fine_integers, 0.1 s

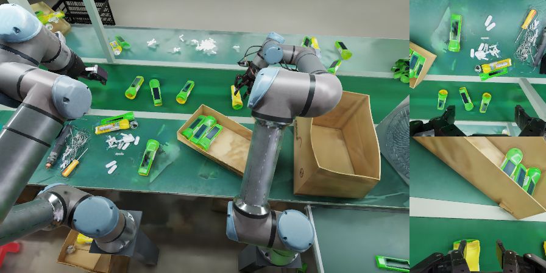R 673 -169 99, -28 41 -87, 3 91 41, 48. L 372 370 420, 46 1 -89, -3 100 0, 88. Camera -176 -35 936, 57 3 -82, 7 -100 1
67349,-16900,9941,437,-27937,-6130,4755,37233,37019,41957,-389,26653,92,8758

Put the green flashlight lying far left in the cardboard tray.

69982,-20137,8650,1600,-27364,-7303,4736,37236,37020,41959,-388,26652,93,8760
